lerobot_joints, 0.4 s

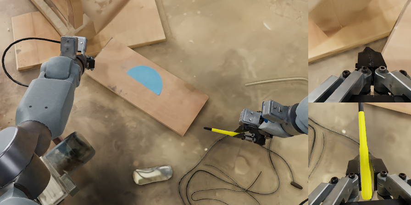R joints -39 55 -16 71 -6 -16 -55, 439 -144 83, 8 46 -88, 98 -18 0, 13. L joints 19 -70 28 -22 -57 18 4, 689 325 44, 60 -4 -80, -6 -100 0, 0. Camera 98 79 1196, 36 2 -93, 5 -100 0
{"right_j1.pos": -39.4, "right_j2.pos": 54.7, "right_j3.pos": -16.1, "right_j4.pos": 71.3, "right_j5.pos": -5.6, "right_j6.pos": -16.4, "right_j7.pos": -54.8, "right_grip.pos": 13, "left_j1.pos": 19.0, "left_j2.pos": -69.5, "left_j3.pos": 27.8, "left_j4.pos": -22.3, "left_j5.pos": -56.7, "left_j6.pos": 17.8, "left_j7.pos": 4.5, "left_grip.pos": 0}

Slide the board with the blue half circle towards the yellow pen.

{"right_j1.pos": -39.4, "right_j2.pos": 54.7, "right_j3.pos": -16.1, "right_j4.pos": 71.3, "right_j5.pos": -5.6, "right_j6.pos": -16.4, "right_j7.pos": -54.8, "right_grip.pos": 0, "left_j1.pos": 17.3, "left_j2.pos": -74.6, "left_j3.pos": 29.9, "left_j4.pos": -13.8, "left_j5.pos": -54.9, "left_j6.pos": 18.0, "left_j7.pos": 8.0, "left_grip.pos": 0}
